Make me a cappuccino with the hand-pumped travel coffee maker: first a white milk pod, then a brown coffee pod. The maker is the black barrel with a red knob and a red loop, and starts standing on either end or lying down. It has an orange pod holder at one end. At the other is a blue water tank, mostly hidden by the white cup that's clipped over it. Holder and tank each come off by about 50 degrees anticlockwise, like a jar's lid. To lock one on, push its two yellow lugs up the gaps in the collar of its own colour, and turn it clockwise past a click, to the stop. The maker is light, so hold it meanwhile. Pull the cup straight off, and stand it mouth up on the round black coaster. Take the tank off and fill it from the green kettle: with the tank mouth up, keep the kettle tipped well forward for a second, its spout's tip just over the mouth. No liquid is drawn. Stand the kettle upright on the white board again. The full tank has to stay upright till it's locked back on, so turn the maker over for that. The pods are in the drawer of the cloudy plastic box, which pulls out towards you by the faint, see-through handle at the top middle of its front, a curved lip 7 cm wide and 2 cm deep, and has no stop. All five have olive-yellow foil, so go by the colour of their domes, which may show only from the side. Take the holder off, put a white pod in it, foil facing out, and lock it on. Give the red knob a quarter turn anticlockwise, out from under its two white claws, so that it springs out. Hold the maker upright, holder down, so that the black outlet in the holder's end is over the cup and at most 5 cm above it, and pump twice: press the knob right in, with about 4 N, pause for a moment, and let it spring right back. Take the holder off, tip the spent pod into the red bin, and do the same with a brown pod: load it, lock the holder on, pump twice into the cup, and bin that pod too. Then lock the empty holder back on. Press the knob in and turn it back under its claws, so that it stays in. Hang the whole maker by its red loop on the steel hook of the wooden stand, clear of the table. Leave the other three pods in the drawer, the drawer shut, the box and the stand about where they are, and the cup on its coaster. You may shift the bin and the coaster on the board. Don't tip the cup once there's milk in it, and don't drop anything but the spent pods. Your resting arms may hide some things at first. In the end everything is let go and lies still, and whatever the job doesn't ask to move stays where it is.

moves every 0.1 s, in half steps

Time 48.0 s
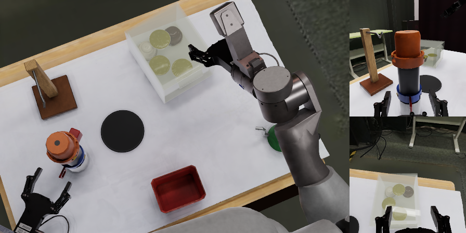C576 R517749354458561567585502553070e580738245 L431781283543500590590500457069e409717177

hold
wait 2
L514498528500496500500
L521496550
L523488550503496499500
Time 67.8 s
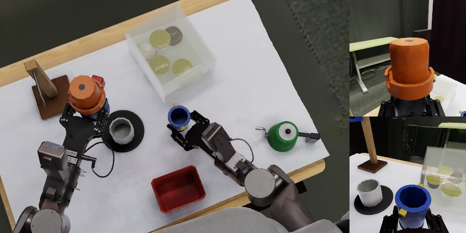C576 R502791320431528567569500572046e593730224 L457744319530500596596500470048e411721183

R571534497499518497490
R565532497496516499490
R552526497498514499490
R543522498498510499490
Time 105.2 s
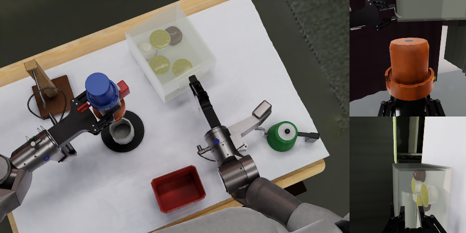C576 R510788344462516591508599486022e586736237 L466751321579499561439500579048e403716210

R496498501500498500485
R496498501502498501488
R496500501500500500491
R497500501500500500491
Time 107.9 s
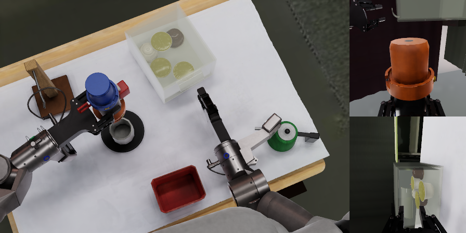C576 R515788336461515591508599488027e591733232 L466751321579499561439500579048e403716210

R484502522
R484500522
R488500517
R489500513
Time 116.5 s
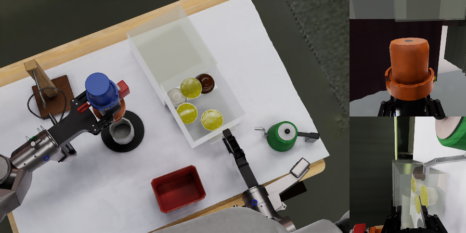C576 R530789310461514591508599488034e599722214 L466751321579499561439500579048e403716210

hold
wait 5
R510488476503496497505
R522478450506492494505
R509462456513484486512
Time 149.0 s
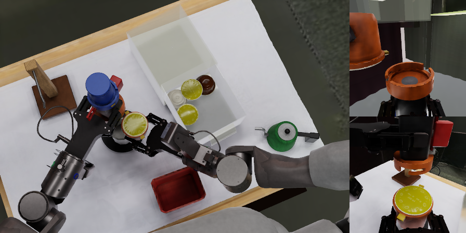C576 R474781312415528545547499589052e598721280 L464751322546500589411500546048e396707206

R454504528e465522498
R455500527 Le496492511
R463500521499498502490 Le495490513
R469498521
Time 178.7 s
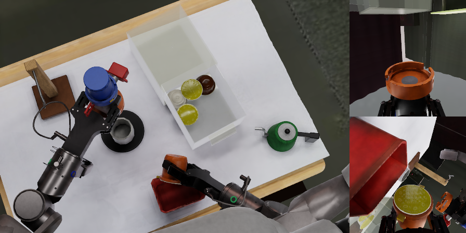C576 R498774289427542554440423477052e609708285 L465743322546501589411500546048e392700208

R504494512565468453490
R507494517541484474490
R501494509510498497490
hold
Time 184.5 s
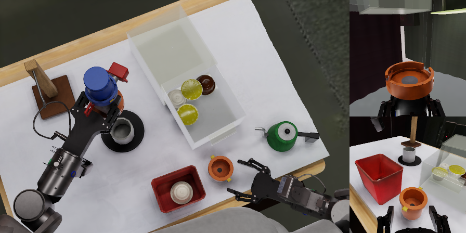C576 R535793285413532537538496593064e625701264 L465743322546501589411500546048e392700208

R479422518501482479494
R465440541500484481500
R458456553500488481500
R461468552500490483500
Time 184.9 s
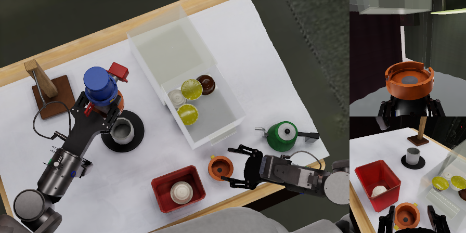C576 R529783290416547527526492596059e629686271 L465743322546501589411500546048e392700208

R460470554501490485500
R458474560501490484500
R452472564500490483500
R468478542501494492500
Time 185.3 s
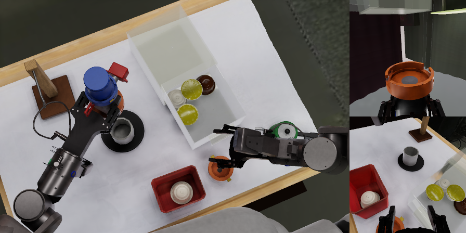C576 R521779301421559519517491598059e628684275 L465743322546501589411500546048e392700208

R470478544501494490500
R468488550497490478500
R463476557501490485500
R469482559500490483500
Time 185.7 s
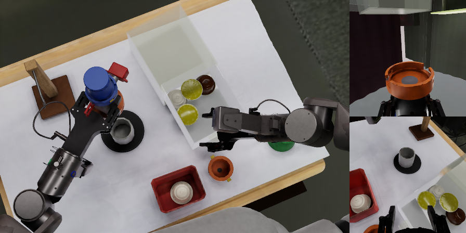C576 R516778309429569512509492599059e626688277 L465743322546501589411500546048e392700208

R480496563495488473500
R483494568495488473500
R492500565495490473500e457550532
R496518554496492475500e453550530
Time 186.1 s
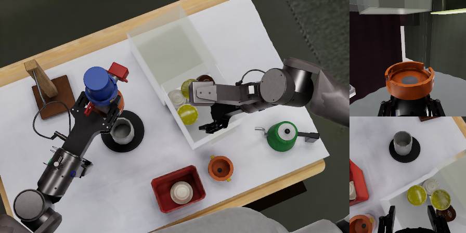C576 R515780320445584501498498600059e619696283 L465743322546501589411500546048e392700208

R494532542496494480500
R497524522496498488500
R494522511
R497530503
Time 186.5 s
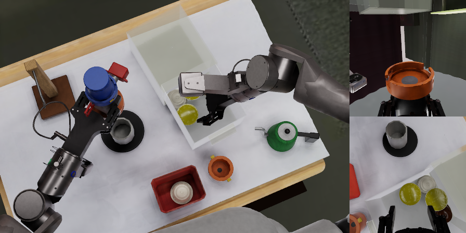C576 R514785324451587499497500600059e613702286 L465743322546501589411500546048e392700208

R498534499
R499530497
R501524498
R501520498
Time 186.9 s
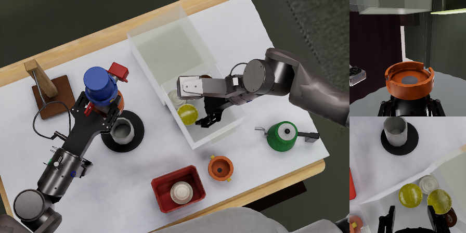C576 R514790324451587498497500600059e611704286 L465743322546501589411500546048e392700208

R501518498
R501516498
R501516498
R501518498
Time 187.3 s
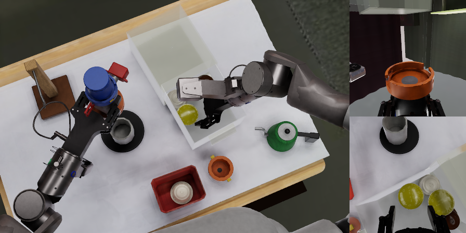C576 R513793324451587498497500600059e610705286 L465743322546501589411500546048e392700208

R501512498
R503506499
hold
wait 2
R499520497
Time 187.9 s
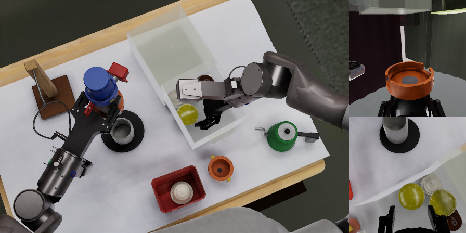C576 R513794324451587499497500600059e609706286 L465743322546501589411500546048e392700208

R497532497
R496528494
R494522498
R492520499
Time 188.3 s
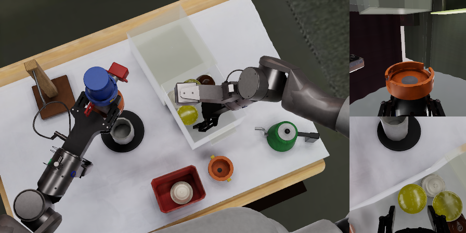C576 R512799324452588499497500600059e608708286 L465743322546501589411500546048e392700208

R494514498
R492506499
R487502500
R485502501
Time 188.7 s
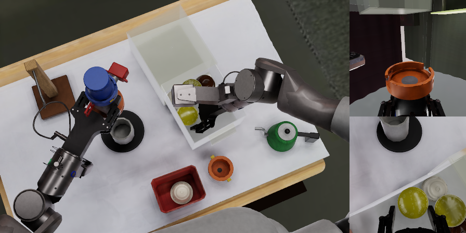C576 R510801324452588498497500600059e606710286 L465743322546501589411500546048e392700208

R489500500
R489500500
R487498500
R487498500
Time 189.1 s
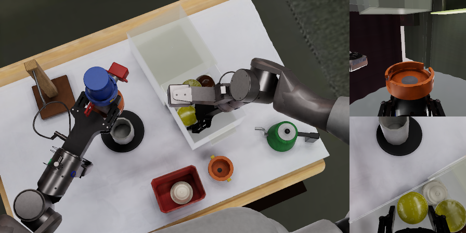C576 R509801324452588498497500600059e604711287 L465743322546501589411500546048e392700208

R493498502500500500486
R497500501500500500486
R500500500500500500490
R500500500500500500490
R500500500500500500490
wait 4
R504492499
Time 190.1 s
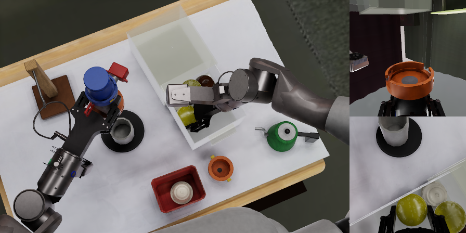C576 R508801324452587498497500600055e605710287 L465743322546501589411500546048e392700208

R507486498
R520442503
R529402508
R528380510
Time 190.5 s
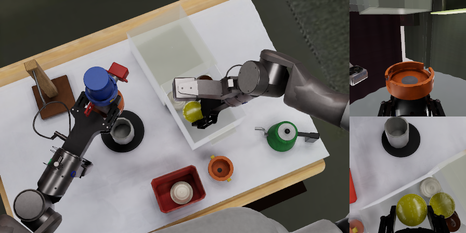C576 R511791323452588497497501600055e609706287 L465743322546501589411500546048e392700208

R523378502
R523412476502508501490
R527446459504516499490
R529474447501514498490
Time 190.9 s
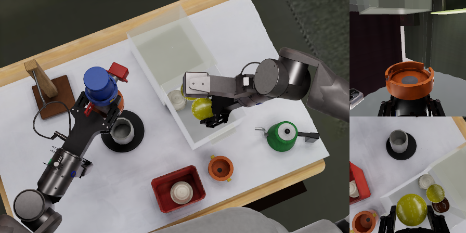C576 R517772319451587503505499600055e619694283 L465743322546501589411500546048e392700208

R529488440498518499490
R531498435498524499490
R533502423499524497490
R522502448499512497490
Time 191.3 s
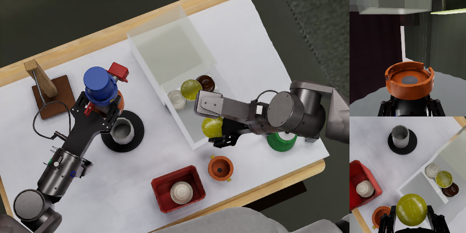C576 R522771307453587511521499598055e626687277 L465743322546501589411500546048e392700208

R520514450496512499490
R525524447500522500490
R528530431496522499490
R520522448494514498490e508496484
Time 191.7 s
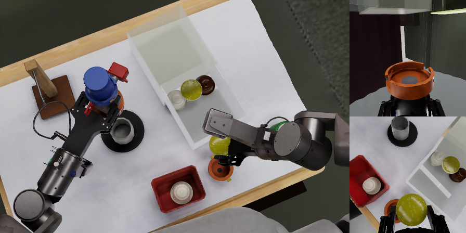C576 R527775298455587517535499594055e628684274 L465743322546501589411500546048e392700208

R514520460498510499490e506506483
R511522468500512500490
R511524463496510499490
R508520471497510501490
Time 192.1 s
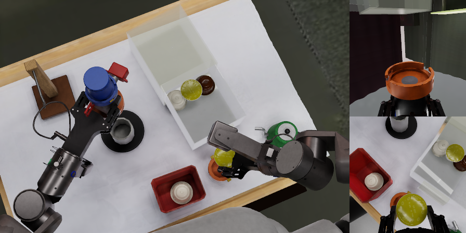C576 R529779294457588521541499591055e629685272 L465743322546501589411500546048e392700208

R506514477497508501490
R507514479498506499490
R503510484
R503508484498504499490
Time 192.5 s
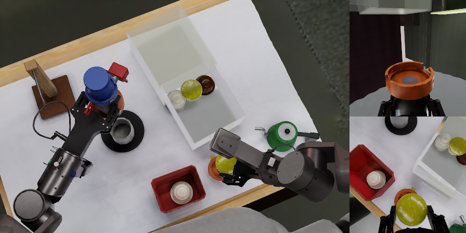C576 R530782290458588522546500589055e629686271 L465743322546501589411500546048e392700208

R504508489500506500490
R503508486
R503508486498502499490
R502504494
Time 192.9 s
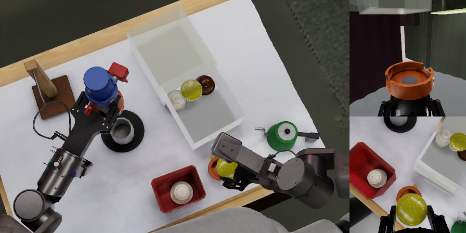C576 R531783288458588523548500588055e629687270 L465743322546501589411500546048e392700208

hold
hold
hold
R490516505
R482528509
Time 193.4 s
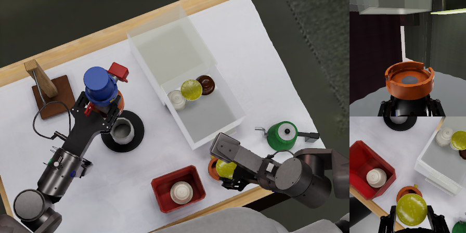C576 R530785288459588523548500588055e629690269 L465743322546501589411500546048e392700208

R480524510
R487522506
R495522502
R500520500
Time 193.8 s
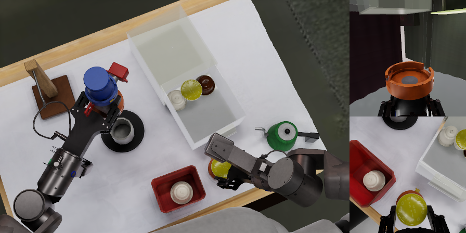C576 R528790289459588523548500587055e627696267 L465743322546501589411500546048e392700208

R497514501
R497512501
R497512501
R497508501
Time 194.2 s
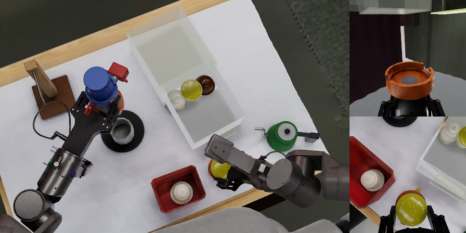C576 R528793289459588523549500587055e626697266 L465743322546501589411500546048e392700208

R497508501
R497510501
R499506502501500503514
R497500501501500503510
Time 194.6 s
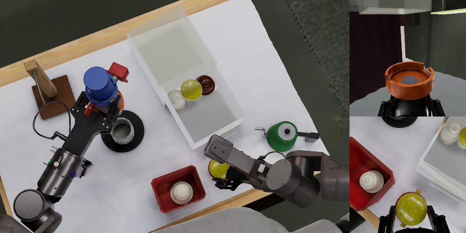C576 R528794289458588524549500587057e626698266 L465743322546501589411500546048e392700208

R503502499500500500506
hold
hold
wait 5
R513490492504500508506
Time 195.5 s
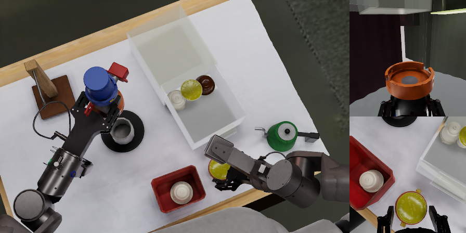C576 R528794289456587525549500587065e627697266 L465743322546501589411500546048e392700208

R527482482509498516506
R538502471511496523500
R539522467514496528500
R542534470514496528500
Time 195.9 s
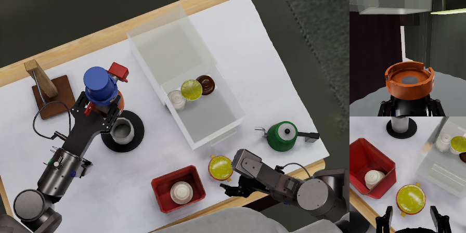C576 R532792287441574532547500588069e630689266 L465743322546501589411500546048e392700208

R535534472512496527500
R523524483507500515500
R514522490509500516500
R505516498514498528500
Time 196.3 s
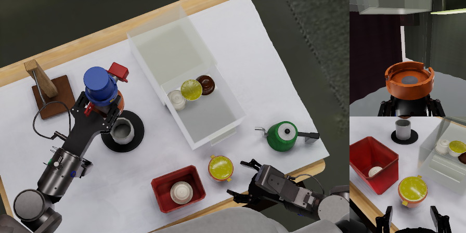C576 R536796284427557537545500589069e630693262 L465743322546501589411500546048e392700208

R510520495507500515500
R504518501508500513500
R495510507511498523500
R499516508510500520500
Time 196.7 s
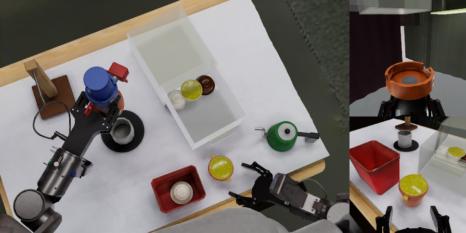C576 R537799283419544539544501590069e627700257 L465743322546501589411500546048e392700208

R497514509511500518500
R495512509512498521500
R494514511512500521500
R497512509507500511500
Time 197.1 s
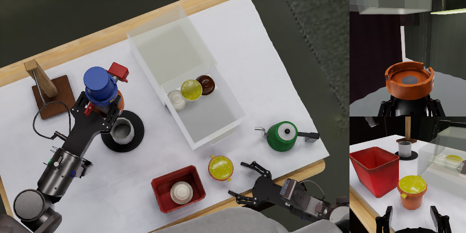C576 R537801284414529541543500590069e623709253 L465743322546501589411500546048e392700208

R495506507
R498500506
R497498503
R497498503
R497498503
R497498503
R497498503
hold
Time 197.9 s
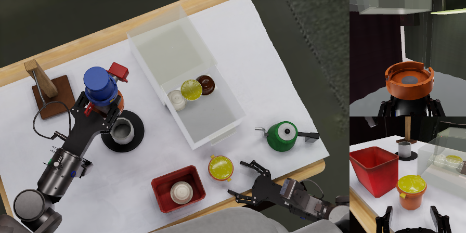C576 R536802285413528541543500590069e622710253 L465743322546501589411500546048e392700208

hold
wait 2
R482506509
R467510516
R466508518
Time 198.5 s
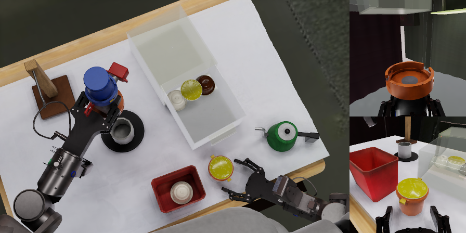C576 R533803286413528541543500590069e621712253 L465743322546501589411500546048e392700208

R474508514
R480508510
R484506509
R487506506
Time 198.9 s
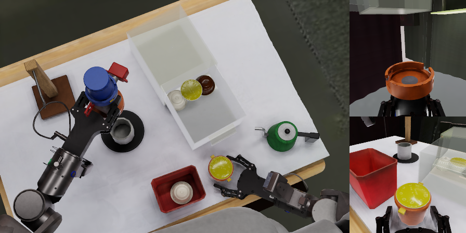C576 R528804289413528541543500590069e618714253 L465743322546501589411500546048e392700208

R489506507
R492504504
R492504506
R490506505e493510489
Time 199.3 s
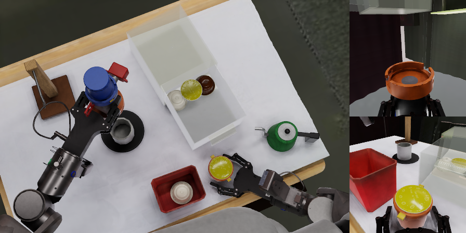C576 R525804290413528541543500590069e617716253 L465743322546501589411500546048e392700208

R492504504e495508490
R502502501500502500468
R503504497500502500468
R503502497500502500479
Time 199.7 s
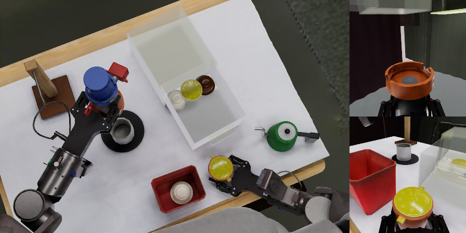C576 R525805291413527542544500590052e617716252 L465743322546501589411500546048e392700208

R503502497500500500486
R503502497501500498486
R503502499501500498486
R503502499
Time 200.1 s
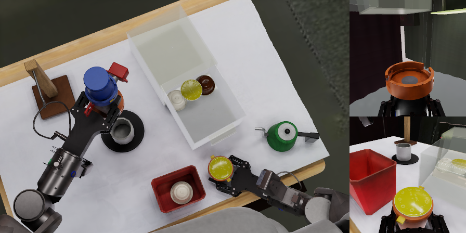C576 R525805291414528542544500590052e617716252 L465743322546501589411500546048e392700208

R503502499
R503502499
R503502499
R503502499
R503502499
R503502499
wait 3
R498472499 L500518500
R496442501 L500536500
R489420500 L501550498
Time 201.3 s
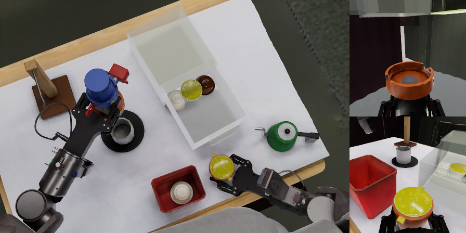C576 R525800290414529542544499590052e620712253 L464746322546500589411500546048e393701209

R490442499 L499536497
R485444499 L501516498
R482434502
R480420504
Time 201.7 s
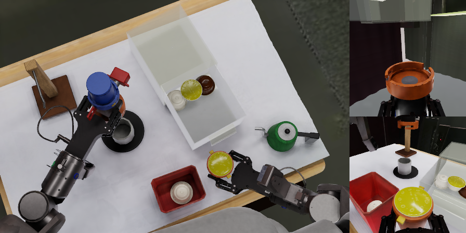C576 R523786291414529542544499590052e626704256 L465751322546501589411500546048e394703210

R485448501
R472454507
R459450515499502502490
R460450518
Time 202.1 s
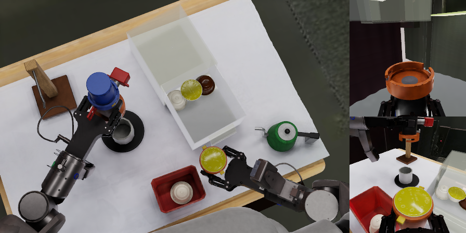C576 R517778292414530542544500590052e627700258 L465751322546501589411500546048e394703210

R452468523
R438482531 Le498494512
R434480532 Le498492512
R432486536e473548486
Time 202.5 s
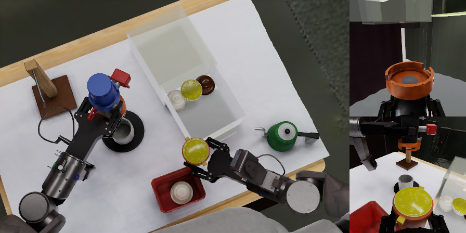C576 R507776296414530542544500590052e624705258 L465751321546501589411500546048e394702211

R430494537e465556486 L497496503
R429498541 L497498503
R450494529 L497498503
R450494529501504504490 L497498503
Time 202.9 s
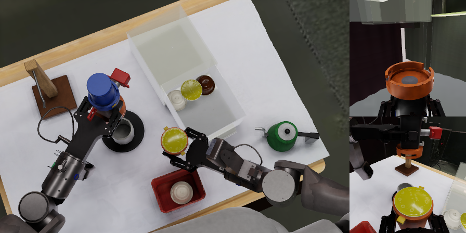C576 R496777302414529543545499590052e617715257 L465751321546501589411500546048e394702211

R438502531 L499498502
R426498536
R448494526
R448496526
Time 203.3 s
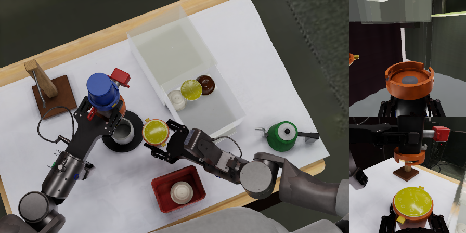C576 R485779308415529543545500589052e609723257 L465751322546501589411500546048e394702211

R438502531
R426498536 Le498492512
R447494526 Le498492512
R451494525
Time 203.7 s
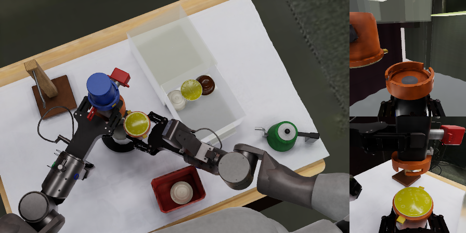C576 R475781313415529543546500589052e600728259 L465751322546501589411500546048e394701213

R448498526
R447494526
R455494520
R462494517
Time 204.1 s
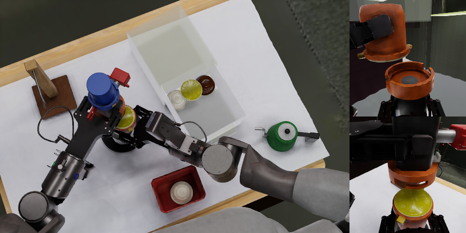C576 R466782317415529544546500589052e592732261 L465751322546501589411500546048e394701213

R473492512
R480486510
R482482509
R483480507
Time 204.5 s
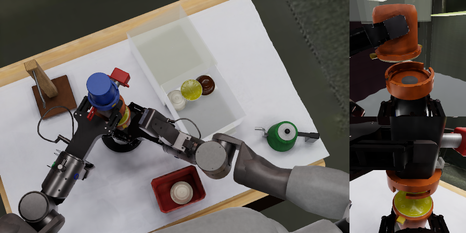C576 R464782319415529544546500589052e590733263 L465751322546501589411500546048e394701213

R481480506
R481478506
R483478507
R485480505 Le499494510
